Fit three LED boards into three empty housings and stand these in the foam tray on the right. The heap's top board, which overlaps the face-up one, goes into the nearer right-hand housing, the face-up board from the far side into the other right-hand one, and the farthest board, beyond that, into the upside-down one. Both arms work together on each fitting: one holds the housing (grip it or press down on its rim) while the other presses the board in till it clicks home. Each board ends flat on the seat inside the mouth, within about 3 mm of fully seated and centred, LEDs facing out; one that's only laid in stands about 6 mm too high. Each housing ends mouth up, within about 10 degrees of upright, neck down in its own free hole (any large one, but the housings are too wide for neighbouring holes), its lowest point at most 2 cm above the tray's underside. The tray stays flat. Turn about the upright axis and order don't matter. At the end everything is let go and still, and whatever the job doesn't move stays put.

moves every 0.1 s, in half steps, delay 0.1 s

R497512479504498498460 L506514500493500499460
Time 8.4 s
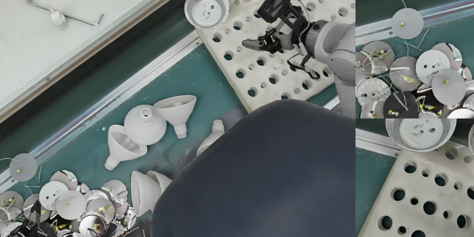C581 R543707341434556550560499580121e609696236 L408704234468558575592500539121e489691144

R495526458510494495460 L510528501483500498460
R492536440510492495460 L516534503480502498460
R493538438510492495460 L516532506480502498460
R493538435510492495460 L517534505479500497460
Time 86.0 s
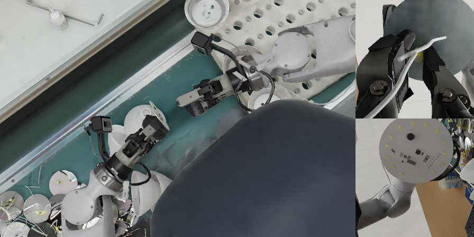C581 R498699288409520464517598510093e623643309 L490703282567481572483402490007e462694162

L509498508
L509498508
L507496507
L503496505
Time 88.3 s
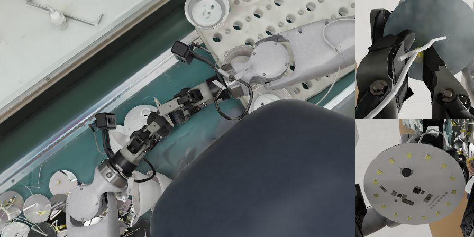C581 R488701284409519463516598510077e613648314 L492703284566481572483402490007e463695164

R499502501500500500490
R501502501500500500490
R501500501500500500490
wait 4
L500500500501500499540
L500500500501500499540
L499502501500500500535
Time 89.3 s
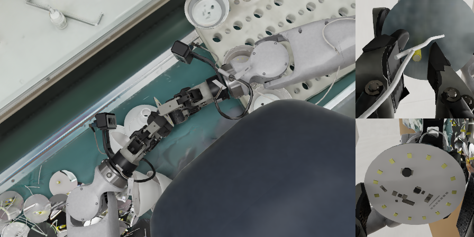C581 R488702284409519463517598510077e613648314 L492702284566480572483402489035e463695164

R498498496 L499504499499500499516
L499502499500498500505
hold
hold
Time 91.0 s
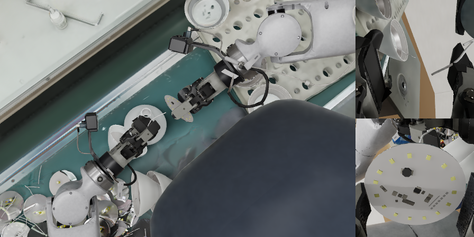C581 R497691283426545450520586548077e619638312 L486712282572504569528407476050e455692163

R497464495529476491490 L490514505511504536500
R495462493531476492490 L489514506512502535500e497500503
R497464495531476492490e471488517 L490514505512502535500
R498464493531476492490e469488518 L489512506512502535500
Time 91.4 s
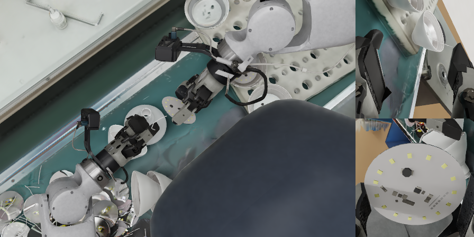C581 R498685281440561449516572568077e614634316 L484716283571518568550420468050e454691164

R497466492528478493490 L490512505512504535500
R497466492529476491490 L489512504512504535500
R497466495531476492490 L489512504512502535500
R496464496531476492490 L490514505512502535500
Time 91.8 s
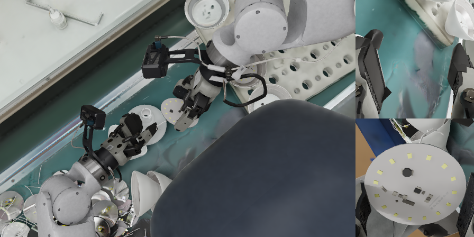C581 R498679279453575454507556583077e606630319 L481720284566530569569438461050e453691163

R496464496531478492490 L492516503512504535500
R494464495531478492490 L492514503512504535500
R495466493529476491490 L493514502512504535500
R496466496529476491490 L494516500511504533500
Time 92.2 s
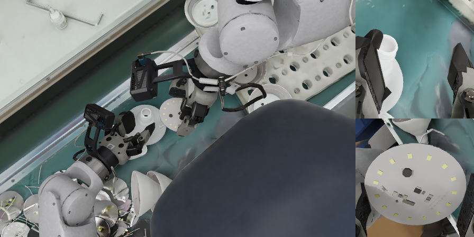C581 R499673277466587464495537593077e596623321 L479723285558541571581462455050e453690163

R494476500518488497490 L499508499505502518500
R493478499515490498490 L500506500505502518500
R499480499518488495490 L496510502507502522500
R496478499518486495490 L497510500507502519500
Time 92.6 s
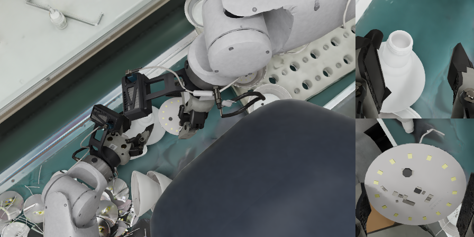C581 R499669276474592472486525596077e589616322 L478726285552547572585478453050e453690162

R496486502510492498490 L499506499504500511500
R494488500508496499490 L500506500504502514500
R497488500510496498490e491462489 L497508500505502518500
R497486500510492498490e488456487 L496508502507502519500e510504495
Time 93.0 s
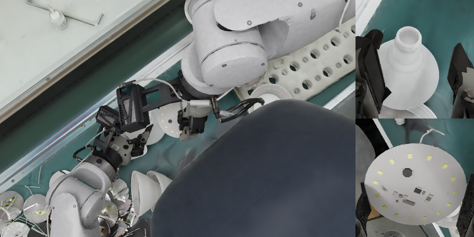C581 R499667275477595477481519596077e585612321 L477728285546550573587490452050e454690161

R498490506508496499490 L499506501504502514500e511504496
R498494506 L500504503505502512500
R499498504 L497504503507502517500
R497498503e501482493 L501504499503500508500
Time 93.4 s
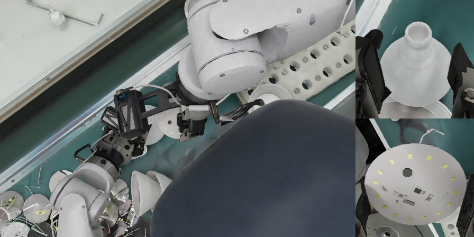C581 R499666275478595480479515597077e584607319 L475729286541553575587503451050e455691160

R497498503e501482493 L504500498
R498496506
hold
hold
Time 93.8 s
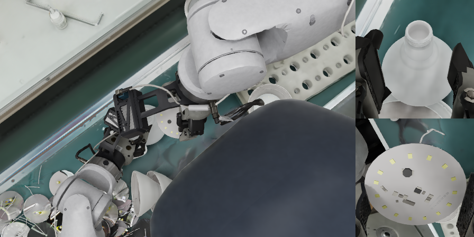C581 R498666276478596480479515597077e584606319 L476730286540553575587503451050e455691160

hold
hold
hold
hold
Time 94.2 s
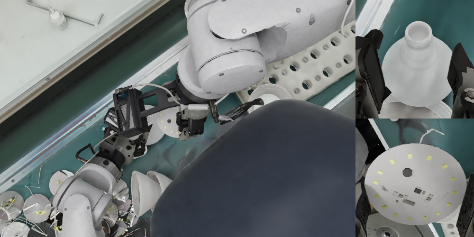C581 R498666276478596480480515597077e584605319 L476729286540553575587503451050e455691160

hold
L503510505
L508518512
L513526522499498499500
L513524525
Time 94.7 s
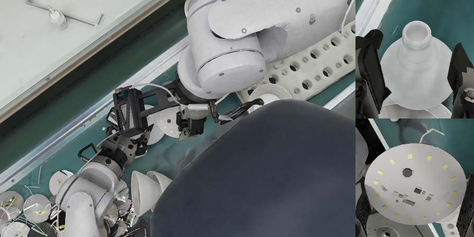C581 R498666276478596480480515597077e584605319 L477733287540553575587502451050e456692162

L511518518
L507516514
L505514515
L505514512
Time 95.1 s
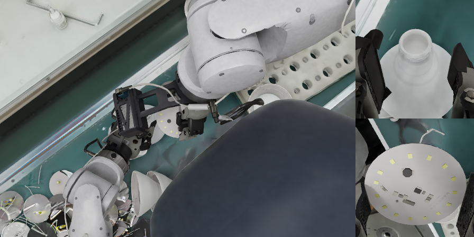C581 R498666276478596480480515597077e584605319 L479737290540553575587502452050e458693165

L504510511
L503508508
L502506510
L502506510
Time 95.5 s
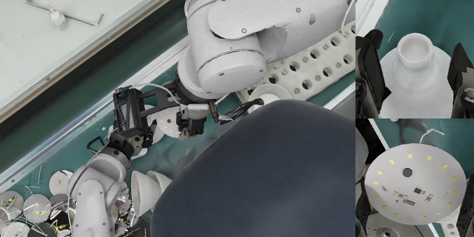C581 R498666276478596480480515597077e584605319 L480739292540553575587502452050e458694167

L502508510
L503506508
L503504505500500497460
L500500503500500497460
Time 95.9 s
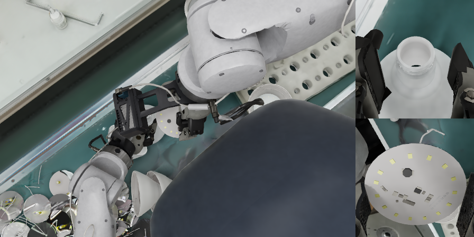C581 R498666276478596480480515597077e584605319 L480740293540553575588501452038e459694168

L500498503500500500462
L501500501500500500469
L501500501500500500469
L500500500500500500469
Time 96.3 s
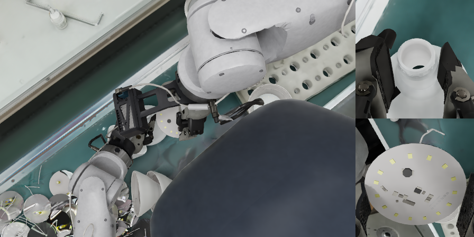C581 R498666276478596480480515597077e584605319 L480740293540553575588501452032e459694168

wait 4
L500490503
L502478504
L505460507
L506448508505498497490
L511442499512496489490
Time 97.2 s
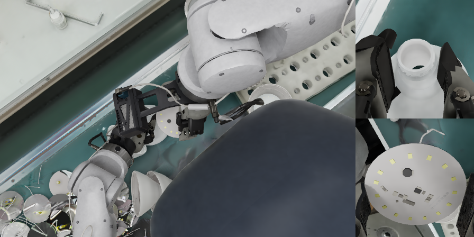C581 R498666276478596480480515597077e584605319 L481734294541552575588501452032e459694166

L516444485516494482490
L521448473520492478490
L522448469522490475490
L525450466521490473490
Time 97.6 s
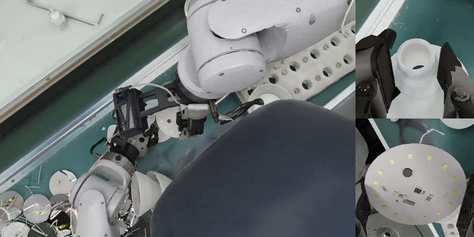C581 R498666276478596480480515597077e584605319 L486722290543534583590494456032e463693159

L525450466521490473490
L525448466524490473490
L525450466524490473490
L523450465521490473490e547490456
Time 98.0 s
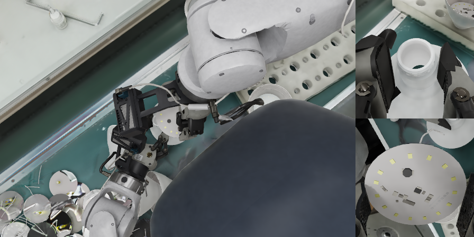C581 R498666276478596480480515597077e584605319 L491711284542510590590483460032e470691149

L525448466521490473490e550488459
L526446467522490472490
L526450467524490473490
L522460475519492479490
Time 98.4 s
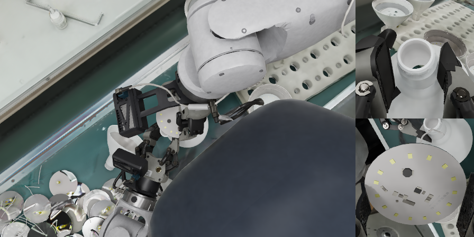C581 R498666276478596480480515597077e584605319 L496700277535487593589472463032e478689142

L517470481513494482490
L508480488492504448490
L504494496473518412490
L497494500470520401490
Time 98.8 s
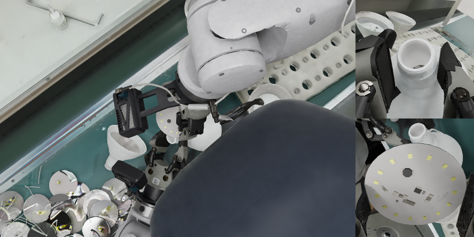C581 R498666276478596480480515597077e584605319 L499697274531479593570439463032e482688140

L496496502470518407490
L501498501481514443490
L503498500482516442490
L500498500472520414490
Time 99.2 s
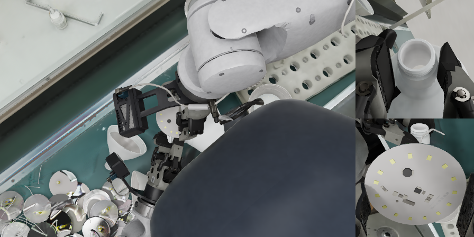C581 R498666276478596480480515597077e584605319 L498696275530479593521406472032e481688140

L504500498468524403490e493498499
L504498498468524403490e503500500
L497496500468522403490
L497496500468522403490
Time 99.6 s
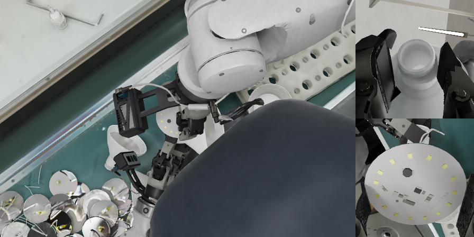C581 R498666276478596480480515597077e584605319 L499696274531479593448415498032e480688140

L497496500468520403490
L499494499468520403490
L499494499470522401490
L497494500470520401490e546502503
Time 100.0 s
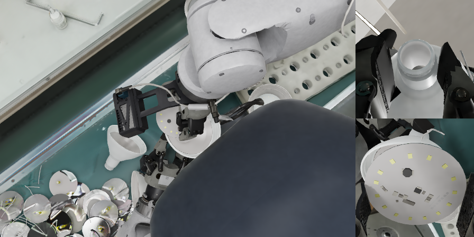C581 R498666276478596480480515597077e584605319 L499696274531479593407475526032e483688139

L496496502482510444490e537500501
L494496500498500487490
L497496500
hold
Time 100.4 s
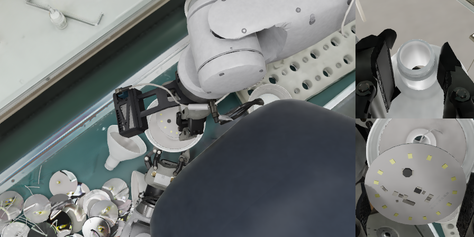C581 R498666276478596480480515597077e584605319 L498696275530479593405500531032e487688140

hold
R497512500501498493490
R496524499502498486490
R494540498503498476490
R493544499505496473490e431476487
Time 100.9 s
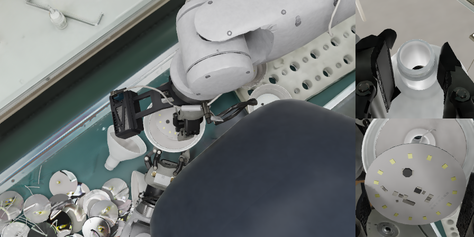C581 R498669276487597481480516597077e579604318 L498696275530479593405500531032e487688140

R493532499503496481490e451472483
R496524499503498487490
R497524500504500490490
R500522497502498491490
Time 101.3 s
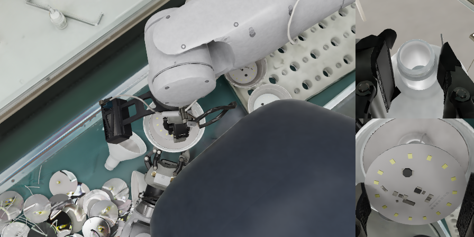C581 R496675276498599483481516597077e570600316 L498696275530479593405500531032e487688140

R501518499e488484489
R501514499e495480488
R501506501501500499514
R503502500500500500511
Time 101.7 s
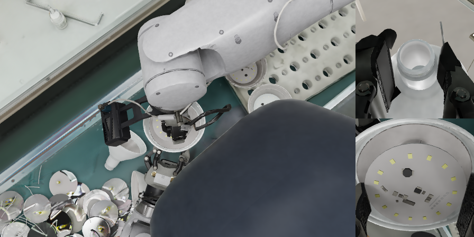C581 R496678276500599483480516597079e568599315 L498696275530479593405500531032e487688140

R501502499500500500508
hold
hold
hold
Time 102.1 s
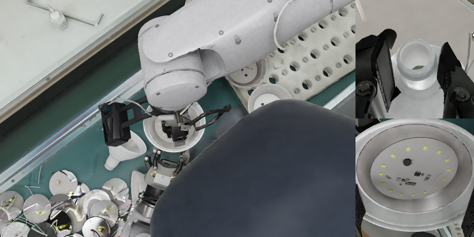C581 R496678276500599483480517597086e568598315 L498696275530479593405500531032e487688140

R501494501
R500488503
R499484501
R497482503e502476486
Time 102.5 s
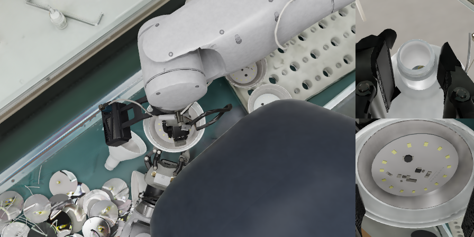C581 R497677276500599483480517597086e568597314 L498696275530479593405500531032e487688140

R497488503e501478487
R498496506
hold
hold
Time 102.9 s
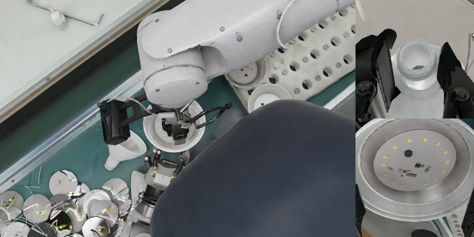C581 R497675276500599483480517597086e568595313 L498696275530479593405500531032e487688140

hold
R499502499500500500460
R499504499500500500460
R499506499500500500460
R499510499500500500460e495488490
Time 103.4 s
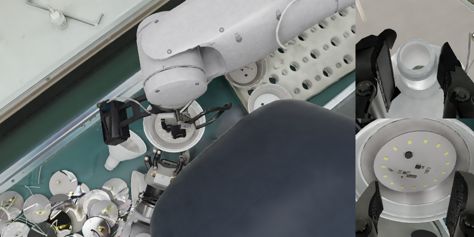C581 R496676276500599483480516597044e568595312 L498696275530479593405500531032e487688140

R500512497500500500460e495486490
R503510500501500499470
R503510497501500499488
R501512496
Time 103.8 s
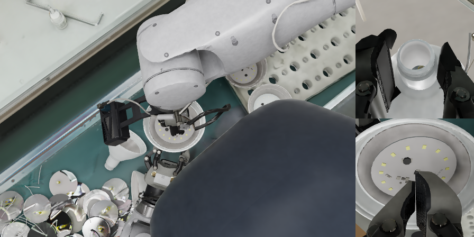C581 R496678276500599483481516597000e567594312 L498696275530479593405500531032e487688140

R501512496
R503514497
R503514497
R503514497e496494496
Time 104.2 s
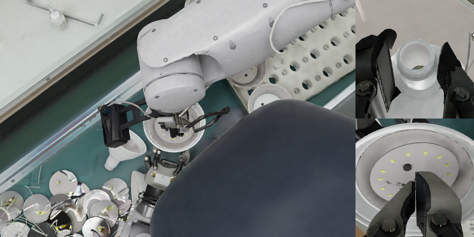C581 R496680275500599484481516597000e566594312 L498696275530479593405500531032e487688140

R503514497e494494495
R503514497
R503514497
R503514497
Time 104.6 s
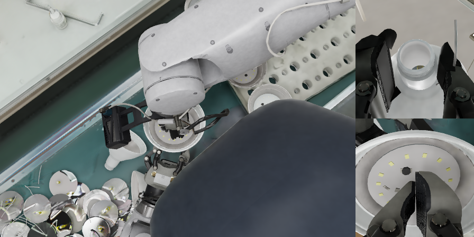C581 R496682275499599484481516597000e566593311 L498696275530479593405500531032e487688140

R503514497
R503512497
R503510497
R503508497
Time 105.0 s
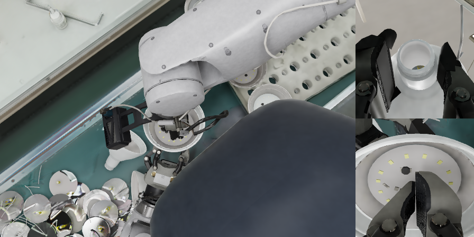C581 R496683275499599484481516597000e565594311 L498697275530480593405500531032e487688140

R503506497 L500496500
R503506497 L500496500
R503494500 L500496500
R503484500
R502468504
R501456508 L499504501
